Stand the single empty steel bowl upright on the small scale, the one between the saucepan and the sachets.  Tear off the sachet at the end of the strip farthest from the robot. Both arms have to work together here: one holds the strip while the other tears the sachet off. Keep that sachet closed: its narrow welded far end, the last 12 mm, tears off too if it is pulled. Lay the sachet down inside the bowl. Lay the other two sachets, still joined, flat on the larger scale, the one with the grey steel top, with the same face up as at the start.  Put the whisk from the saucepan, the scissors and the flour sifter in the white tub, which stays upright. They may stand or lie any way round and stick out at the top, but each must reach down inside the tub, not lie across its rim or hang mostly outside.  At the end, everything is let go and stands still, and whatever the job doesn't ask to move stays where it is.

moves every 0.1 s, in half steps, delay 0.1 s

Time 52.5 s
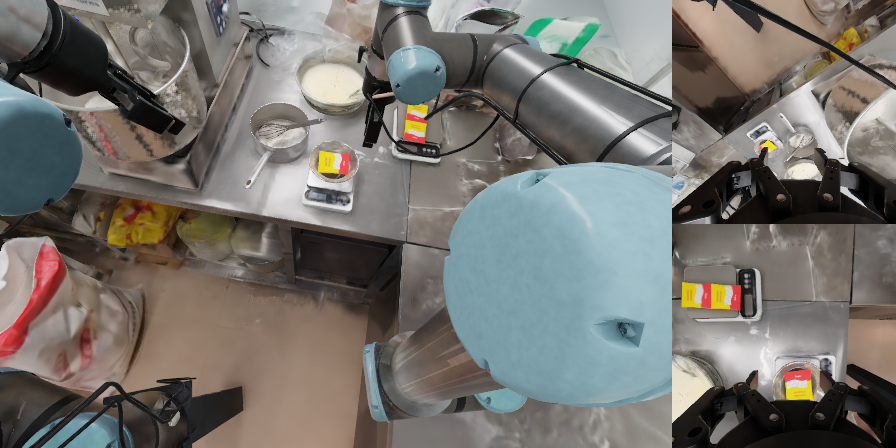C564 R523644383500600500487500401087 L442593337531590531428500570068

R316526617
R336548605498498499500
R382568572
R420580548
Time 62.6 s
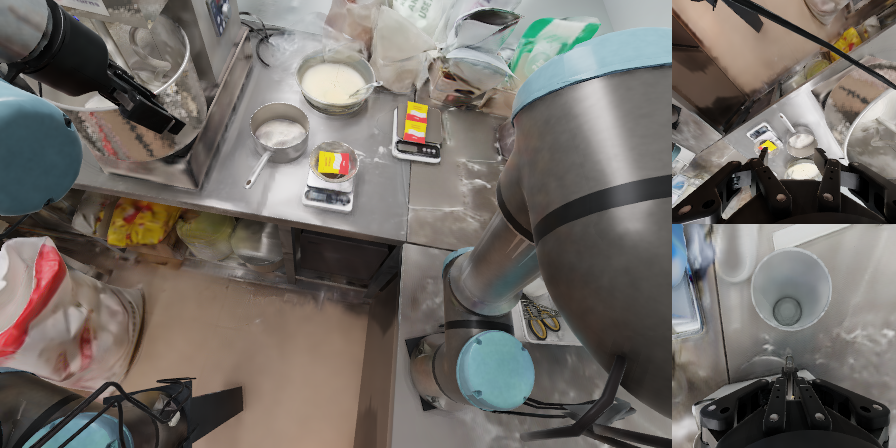C564 R658661276500600501475500403008 L442593337531590531428500570068

R502472501500500500532
R500444500500500500532
R478408519500500500523
R453378538498500499509
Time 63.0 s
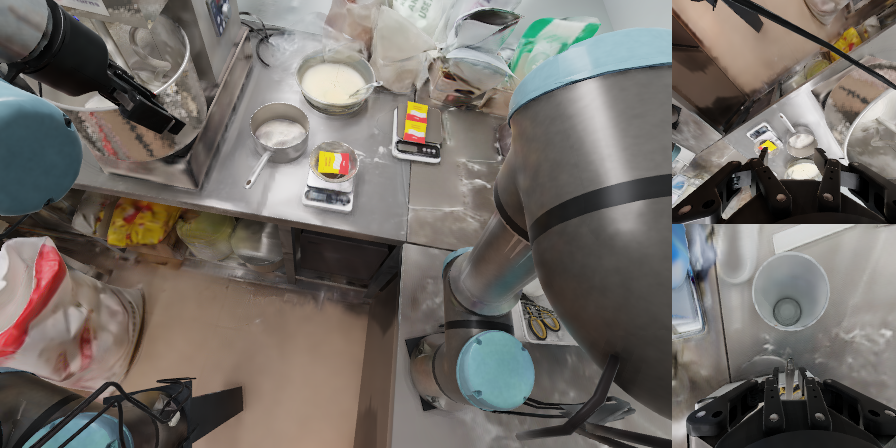C564 R658658276499600501475500403035 L442593337531590531428500570068

R413370569
R378370596
R363380608
R356392611
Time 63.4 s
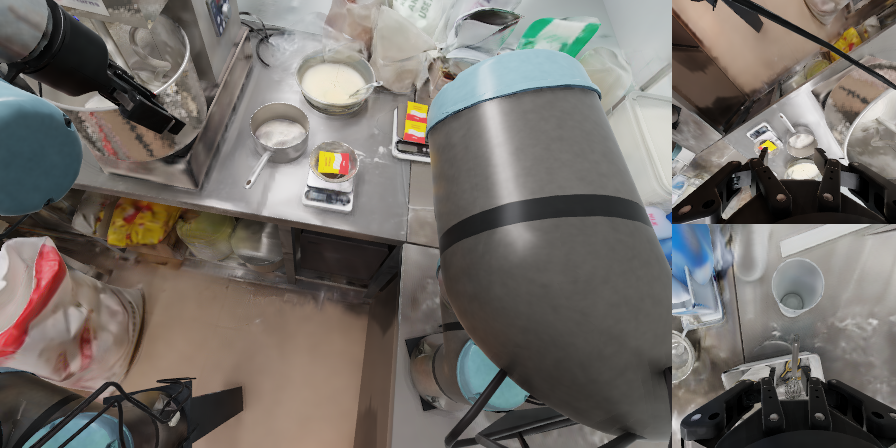C564 R649644283499600500475500403040 L442593337531590531428500570068

R377412594
R396428577
R429452551
R456470530
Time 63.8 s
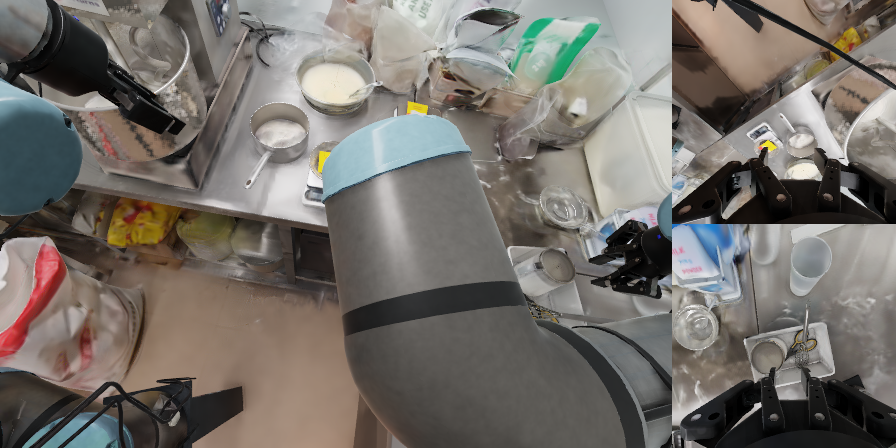C564 R634633295500600500475500403040 L442593337531590531428500570068

R477484516
R488490507
R495494504
R496496502
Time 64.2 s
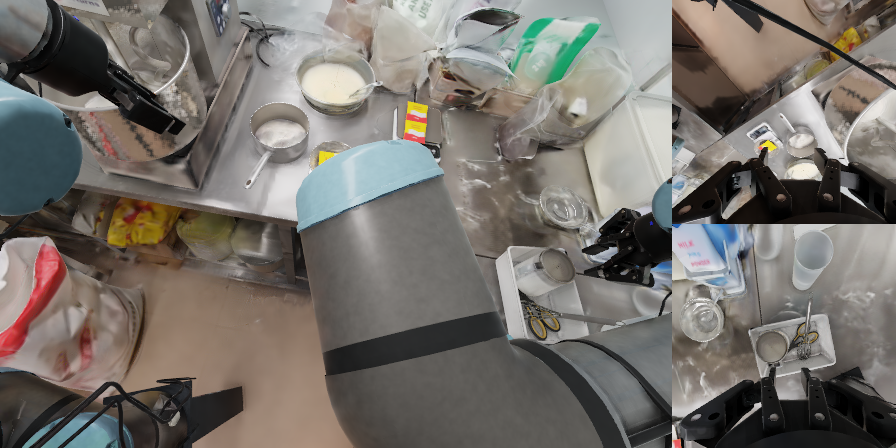C564 R630630298500600500475500403040 L442593337531590531428500570068

hold
hold
hold
hold
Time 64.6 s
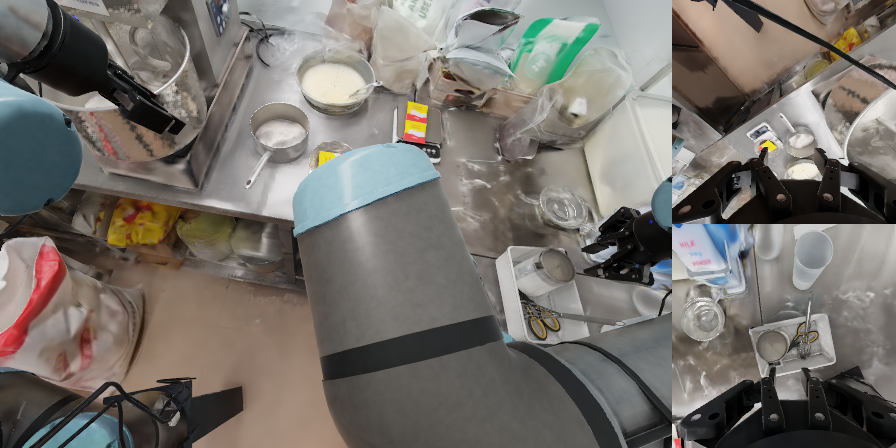C564 R630630298500600500475500403040 L442593337531590531428500570068

hold
hold
hold
hold
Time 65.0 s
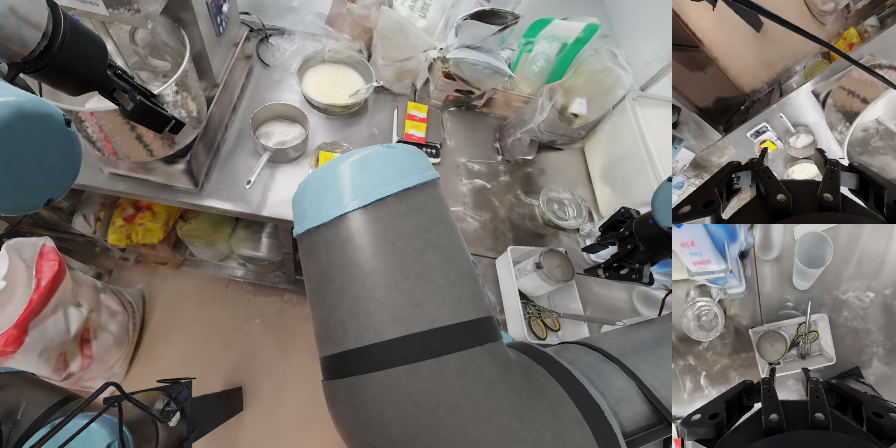C564 R630629298500600500475500403040 L442593337531590531428500570068

hold
hold
hold
hold
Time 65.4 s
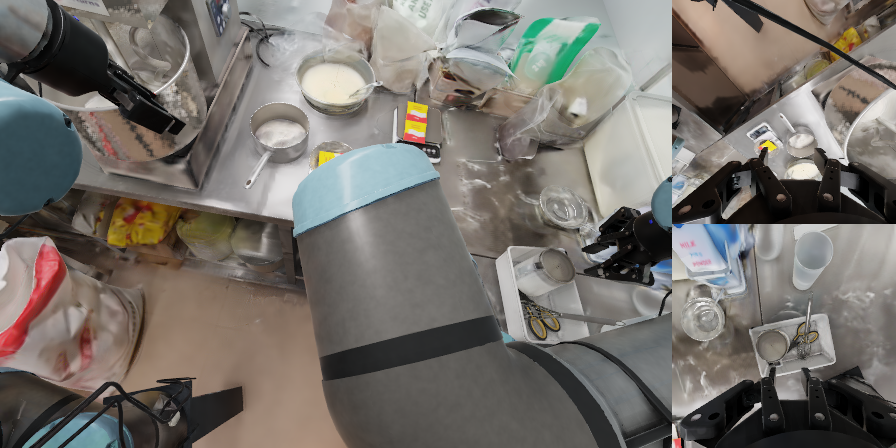C564 R630629298500600500475500403040 L442593337531590531428500570068

hold
hold
hold
hold
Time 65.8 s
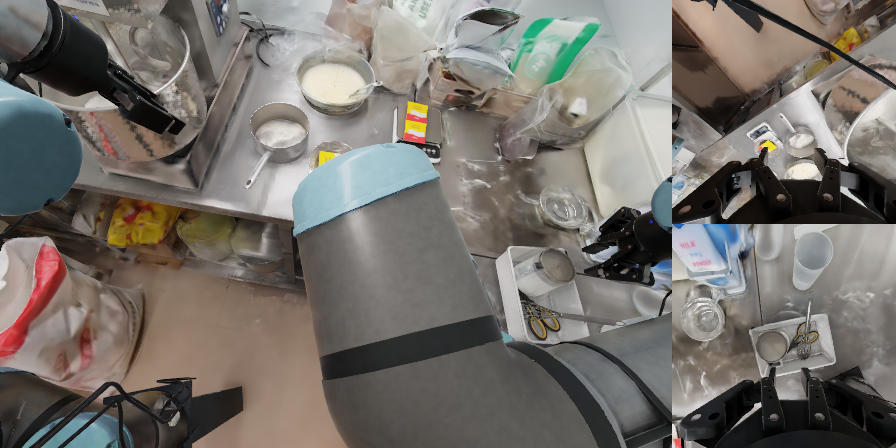C564 R630629298500600500475500403040 L442593337531590531428500570068

done
